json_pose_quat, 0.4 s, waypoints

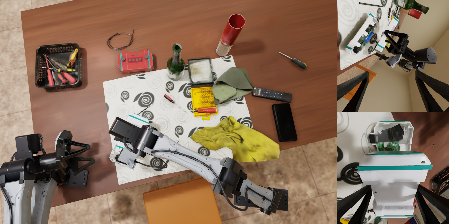R 179 126 92, 10 32 -94, 23 91 34, 89. L 97 256 174, 30 -93 -21, 45 -6 89, 97. Camera 102 -18 946, 22 2 -98, 10 -99 0
{"right": {"position": [0.179, 0.126, 0.092], "rotation": [0.030, 0.123, 0.978, 0.168], "gripper": 0.089}, "left": {"position": [0.097, 0.256, 0.174], "rotation": [0.626, 0.727, 0.280, -0.033], "gripper": 0.097}}

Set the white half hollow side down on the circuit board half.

{"right": {"position": [0.178, 0.125, 0.086], "rotation": [0.027, 0.131, 0.978, 0.160], "gripper": 0.079}, "left": {"position": [0.097, 0.256, 0.175], "rotation": [0.627, 0.726, 0.281, -0.040], "gripper": 0.098}}
